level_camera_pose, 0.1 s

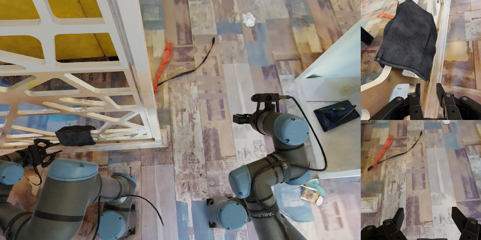R 298 794 288, -1 89 46, 100 -1 4, 88. L -548 1075 212, 50 75 44, 29 34 -90, 33. Camera 1144, 4 95 32, 100 -4 0
R575699322499589546600499504088 L363769303550575544529534410033

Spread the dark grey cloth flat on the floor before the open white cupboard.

L365770305550574544529533411034
